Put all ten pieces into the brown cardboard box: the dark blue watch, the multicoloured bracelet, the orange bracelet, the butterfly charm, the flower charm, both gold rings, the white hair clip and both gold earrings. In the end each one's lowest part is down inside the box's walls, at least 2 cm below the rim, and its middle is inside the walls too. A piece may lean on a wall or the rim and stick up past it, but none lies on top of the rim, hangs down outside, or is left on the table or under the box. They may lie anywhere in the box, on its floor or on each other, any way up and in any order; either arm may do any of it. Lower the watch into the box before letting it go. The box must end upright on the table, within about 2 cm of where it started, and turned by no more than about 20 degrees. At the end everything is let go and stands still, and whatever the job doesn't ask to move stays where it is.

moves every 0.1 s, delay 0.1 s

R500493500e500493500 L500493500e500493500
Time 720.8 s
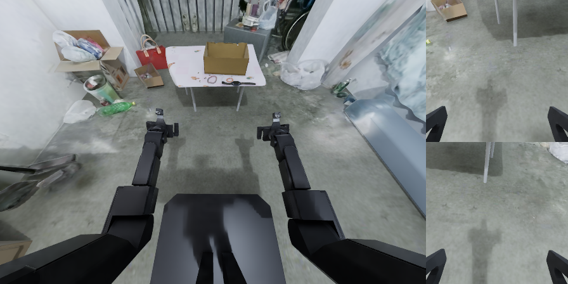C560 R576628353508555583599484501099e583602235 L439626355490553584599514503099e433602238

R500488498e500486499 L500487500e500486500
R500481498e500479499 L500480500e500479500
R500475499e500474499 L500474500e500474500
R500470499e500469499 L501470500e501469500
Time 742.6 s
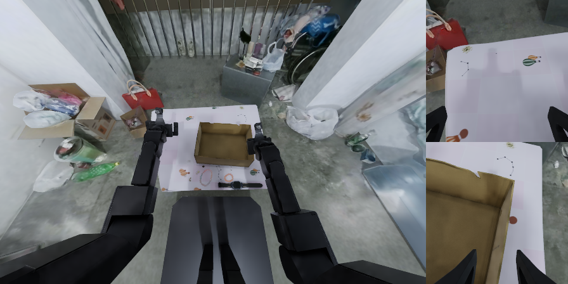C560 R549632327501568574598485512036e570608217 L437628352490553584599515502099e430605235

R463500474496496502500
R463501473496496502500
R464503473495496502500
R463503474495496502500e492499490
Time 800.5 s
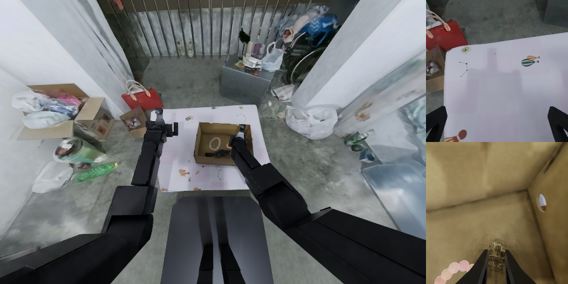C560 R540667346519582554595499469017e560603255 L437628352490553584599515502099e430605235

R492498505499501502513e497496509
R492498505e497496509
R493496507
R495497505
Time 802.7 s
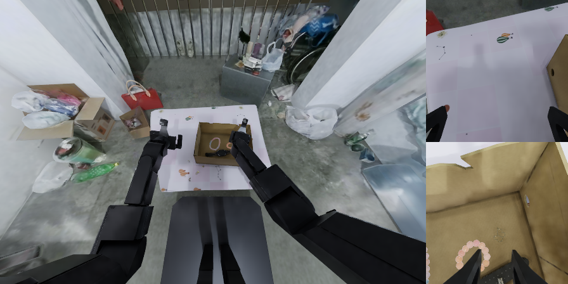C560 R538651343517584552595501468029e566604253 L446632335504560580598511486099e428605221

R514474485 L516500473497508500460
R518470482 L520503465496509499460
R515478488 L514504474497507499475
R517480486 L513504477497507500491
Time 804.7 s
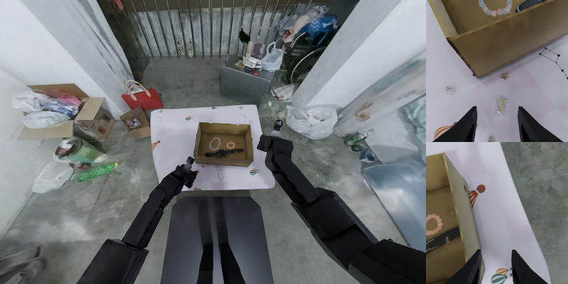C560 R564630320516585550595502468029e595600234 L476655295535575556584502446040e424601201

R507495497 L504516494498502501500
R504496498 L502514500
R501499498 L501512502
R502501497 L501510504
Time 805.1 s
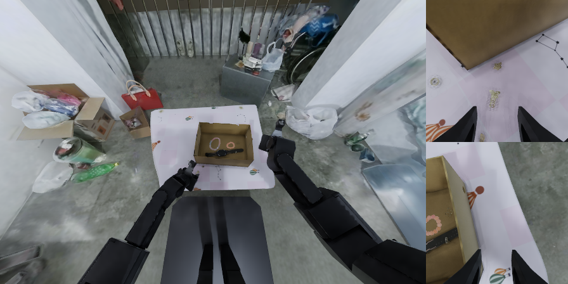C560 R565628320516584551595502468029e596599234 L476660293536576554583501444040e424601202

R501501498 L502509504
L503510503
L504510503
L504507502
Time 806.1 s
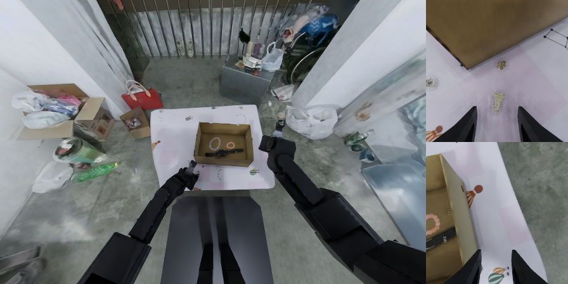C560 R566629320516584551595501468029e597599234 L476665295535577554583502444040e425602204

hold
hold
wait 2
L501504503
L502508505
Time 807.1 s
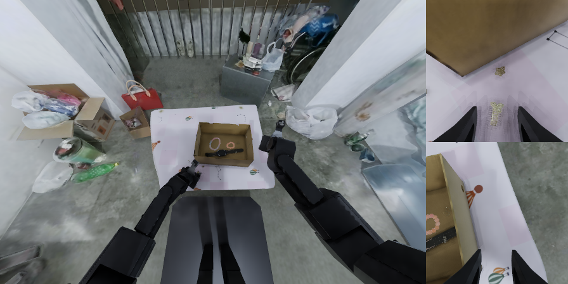C560 R566629320516584551595501468029e597599234 L478668297536576554582501443040e427604207

L501506501
L501505501
L501505500
L500505500
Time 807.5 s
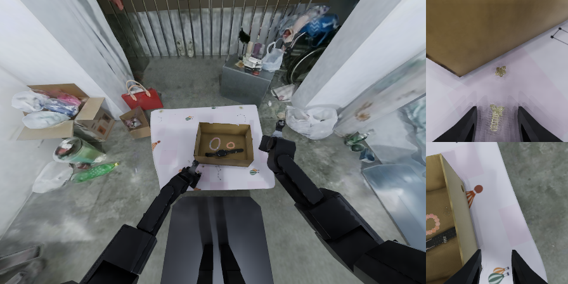C560 R566629320516584551595501468029e597599234 L478670298536576554582501443040e427604208

L500503500500500500461
L500502499499500500461
L496502500499499501475
L496502500500499501487
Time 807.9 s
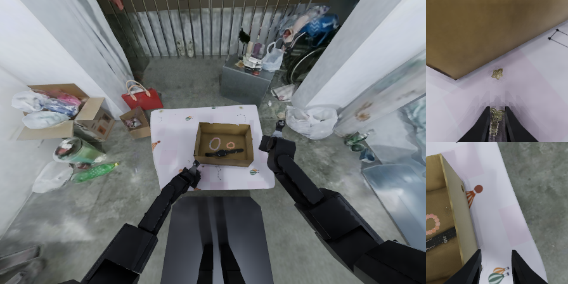C560 R566629320516584551595501468029e597599234 L480671298537576554582501443014e427604209

L496501500500499500487
L497502499499500500487
L498502498
L497502499
L497502499
L498502499
L499501499
L498501499
L498501499
L498501499
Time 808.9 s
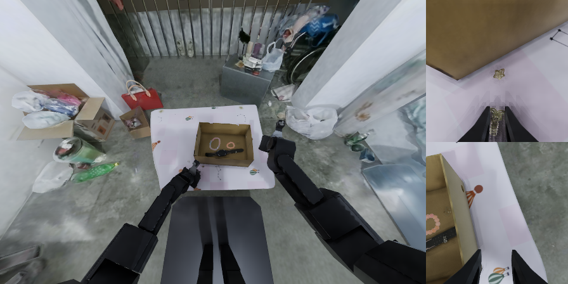C560 R566629320516584551595501468029e597599234 L479671298536576554582502443014e427604209

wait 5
L504485498499500501490
L509468498498500501490
L517448502500500500490
L522434506503500499490
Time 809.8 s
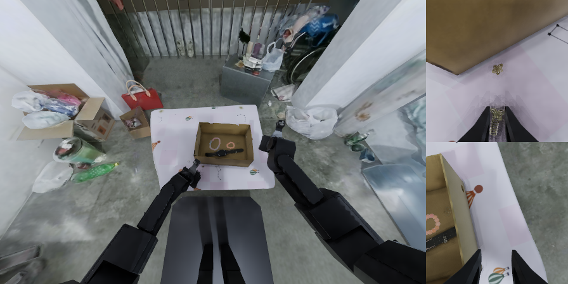C560 R566629320516584551595501468029e597599234 L479667296533581549582501443014e428604209

L529429514504500498490
L531430516503500498490
L535437525503500498490
L540441536504501498490
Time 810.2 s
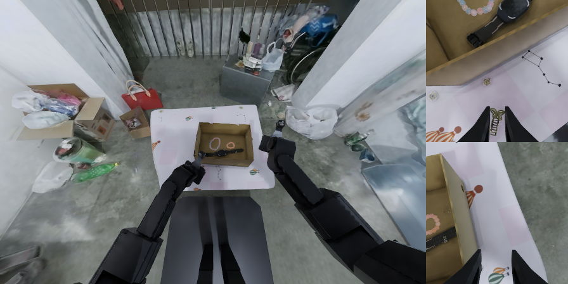C560 R566629320516584551595501468029e597599234 L486649298529585544583501444014e433606209

L539458541503501498490
L533476538502501499490
L526492531
L523506528498501502490
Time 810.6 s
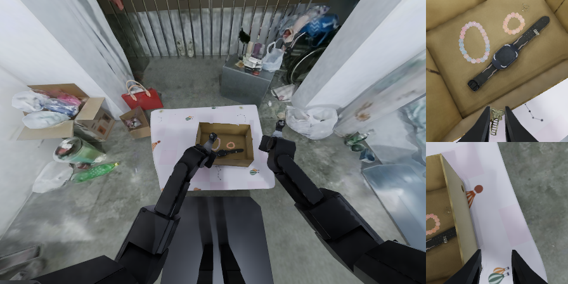C560 R566629320516584551595501468029e597599234 L498637312530584545583501444014e444609223

L522511527498501502490
L521513529498501502490e509496539
L520516526498501502490e506495538
L520519525498502502490
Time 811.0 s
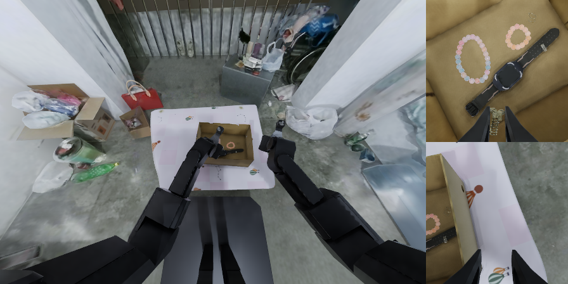C560 R566629320516584551595501468029e597599234 L505643323527587542583501444014e449608236

L518522523
L522524519498501501490
L519523516
L516521514e505491527
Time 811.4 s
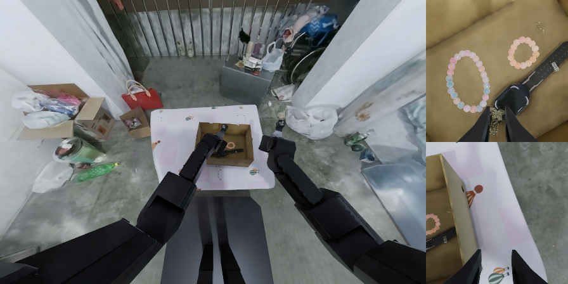C560 R566629320516584551595501468029e597599234 L510653332526588539583501444014e453606248

L512516511e502491524
L509512508
L505510506500501501490
L505509504
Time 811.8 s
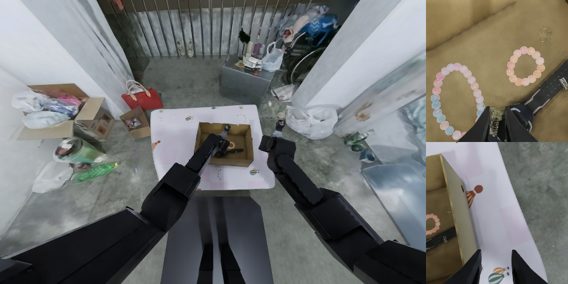C560 R566629320516584551595501468029e597599234 L514660336525589538583501444014e455604256

L508504505
L511500505e501494513
L511499505e500494513
L507500506
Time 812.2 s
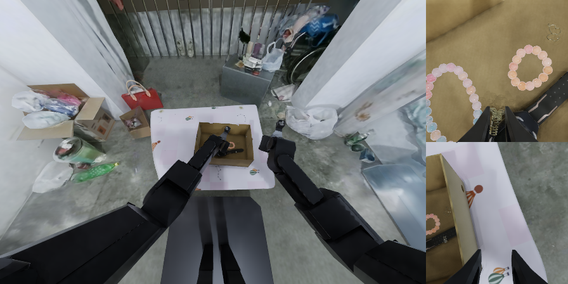C560 R566629320516584551595501468029e597599234 L516664336525589537583500444014e456602259

L504502506
L504501503
L504497502501501500515
L506493503502501500515
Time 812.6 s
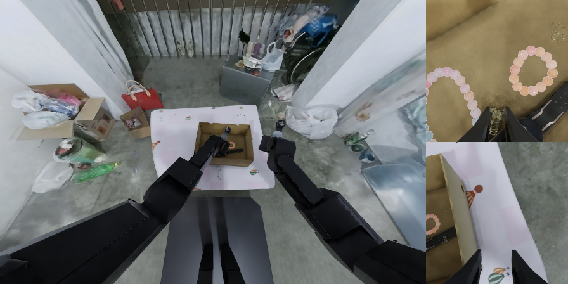C560 R566629320516584551595501468029e597599234 L515667337524590537582501443015e456601262

L506492504502501500514
L507492504
L507492504
L506493503
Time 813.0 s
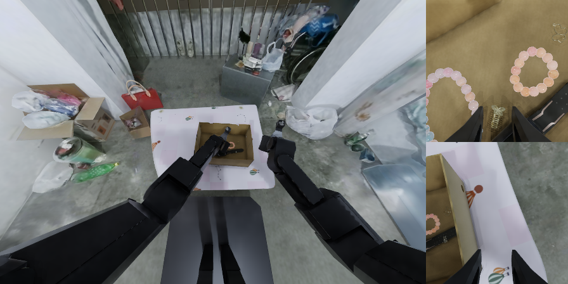C560 R566629320516584551595501468029e597599234 L515666338524590537582501443028e456601262

L505495502
L503496502
L501497501
L501497501
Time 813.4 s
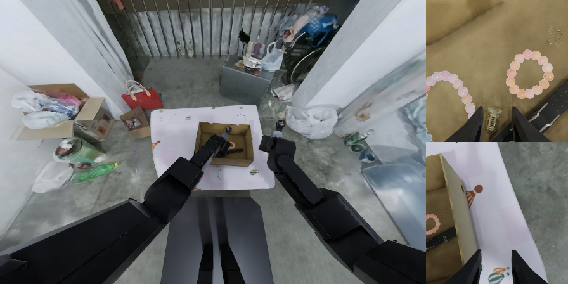C560 R566629320516584551595501468029e597599234 L516666338525590537582501443028e456601262

L501498501
L501498501
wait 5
L490484495501500499500
L480470491503500498500
L465460487505499496500
L447467481503498498500
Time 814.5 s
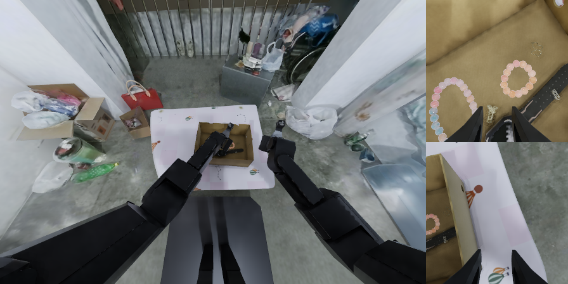C560 R566629320516584551595501468029e597599234 L516656337528587540581501441028e453602258

L442465483504498497506
L447462485504499496506
L452470486504499498500
L456479487503499499500
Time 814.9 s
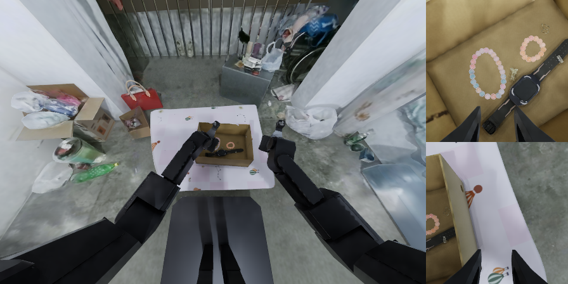C560 R566629320516584551595501468029e597599234 L498642331530585544581501442032e436604247

L461484485501499498500
L469491489
L467495487501498500500
L465498483501499499500
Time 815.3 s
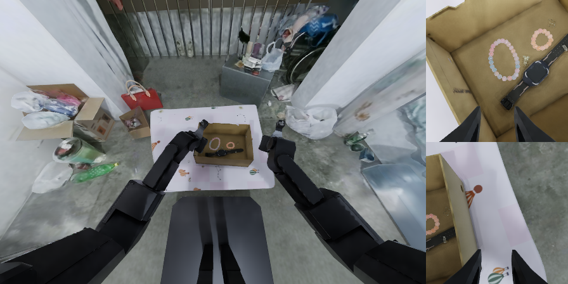C560 R566629320516584551595501468029e597599234 L487636327532583547581501442033e426603240

L456499478501499499500
L464501485
L469507485501499500500
L471514483502499498500
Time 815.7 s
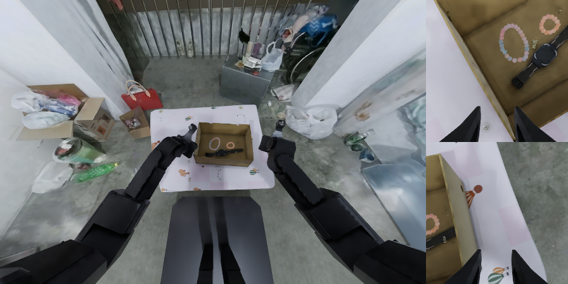C560 R565629320516584551595501468029e597599234 L476635322533581549581502442033e417601232

L462523474500499499500
L468519481
L477525487
L483533490500499499500
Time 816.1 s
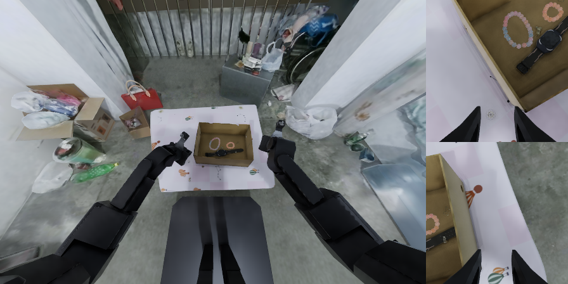C560 R565629320516584551595501468029e597599234 L469639316536577552581501441033e411598224

L478546486498498500500
L477542482495498502500
L481540486496498503500
L486536491
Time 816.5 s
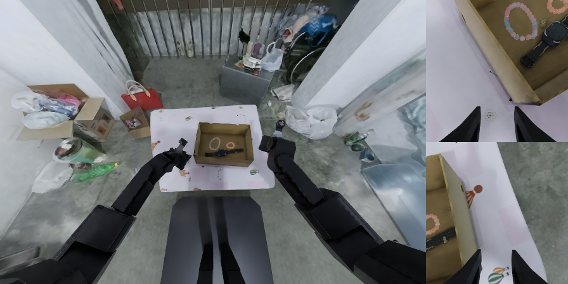C560 R566629320516584551595501468029e597599234 L466648315539574555581501442033e410598222

L489540488496499501500
L491535489496499501500
L491529490496499502500
L495523494497499501500
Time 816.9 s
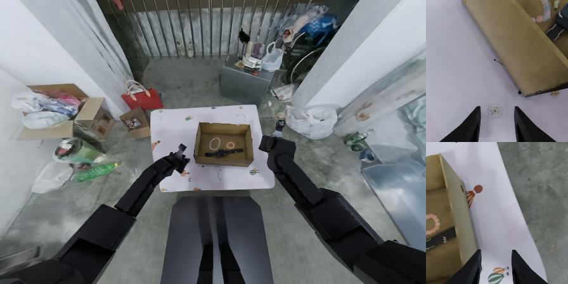C560 R566629320516584551595501468029e597599234 L464658313537575555581502442033e410598222

L497520496
L497518499
L496515501
L496514500
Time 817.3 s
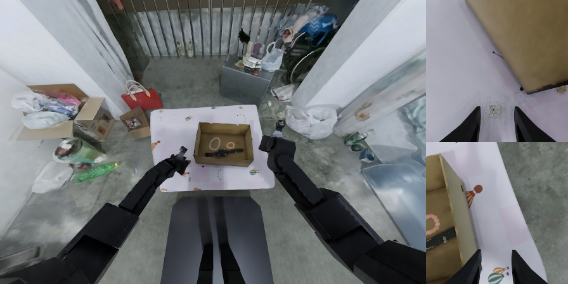C560 R566629320516584551595501468029e597599234 L464663313537575554581502442033e412599223

L497514499
L497515499
L497512498
L496509497
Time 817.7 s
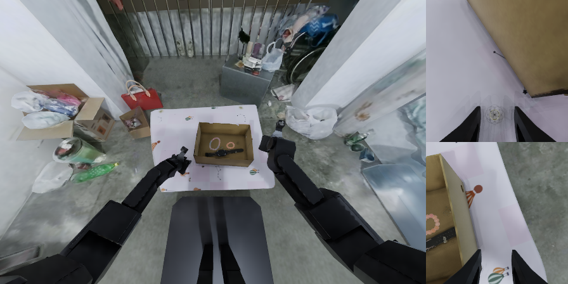C560 R566629320516584551595501468029e597599234 L464666314537575554581502442033e413599225

L496507496
L496507497
L496507497
L497505498
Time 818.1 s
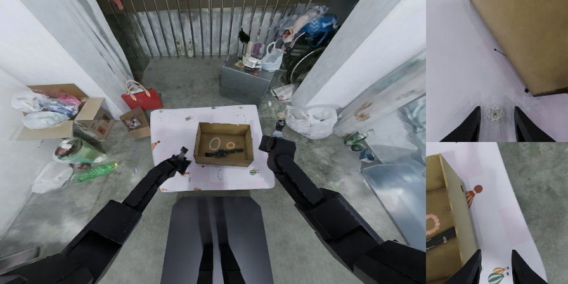C560 R566629320516584551595501468029e597599234 L464667314537576554582501442033e413599225

L499502499
hold
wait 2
L500504501
L500509503
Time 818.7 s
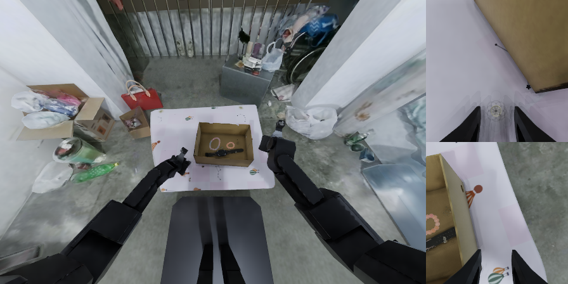C560 R566629320516584551595501468029e597599234 L463668313536576553582501442033e413599225

L500510502
L499509500
L499504499500500500468
L499503499499500500468
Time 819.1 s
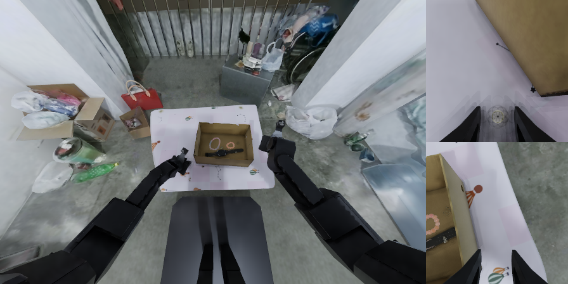C560 R565629320516584551595501468029e597599234 L463671314537576554582501442026e414600227

L498503498499500501481
L498503498499500501491
L498503498499500501491
L498503497499500500491
L498483498
L498463498
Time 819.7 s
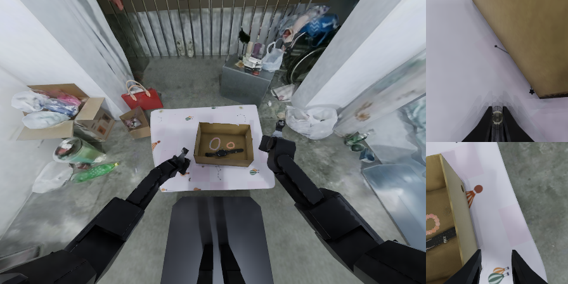C560 R566629320516584551595501468029e597599234 L464671314537576553581501442010e414600227

L500464501
L497475504505500499491
L494489502
L495491500
